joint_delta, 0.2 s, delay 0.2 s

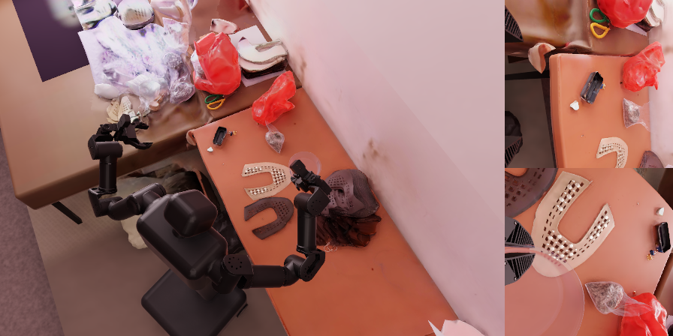R joints -59 -37 36 -100 5 46 89, 545 -126 194, 16 59 -79, 99 -4 17, 5. L joints 25 34 74 -123 4 48 -97, 264 541 187, 71 -40 -57, -50 -87 -2, 94. Camera -132 -471 1754, 34 30 -89, 66 -75 0

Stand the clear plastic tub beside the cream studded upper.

R472631609725459515297495
